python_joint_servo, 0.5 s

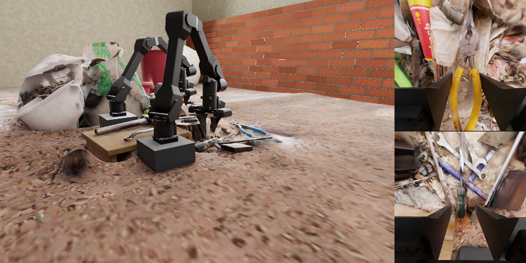R joints 23 106 54 -41 1 10, 260 -127 205, -2 -2 -100, 24 -97 1, 45. L joints 14 126 93 -51 -4 0, 425 355 234, 9 9 -99, 24 -97 -6, 45. Camera -360 -952 480, 54 80 -27, 83 -56 0
right.servo_j([0.407, 1.845, 0.951, -0.710, 0.010, 0.167])
right.gripper.move(0.045)
left.servo_j([0.240, 2.204, 1.629, -0.885, -0.065, 0.002])
left.gripper.move(0.045)

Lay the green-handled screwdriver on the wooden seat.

right.servo_j([0.413, 1.883, 0.925, -0.641, 0.017, 0.169])
right.gripper.move(0.044)
left.servo_j([0.242, 2.225, 1.612, -0.848, -0.063, 0.005])
left.gripper.move(0.000)
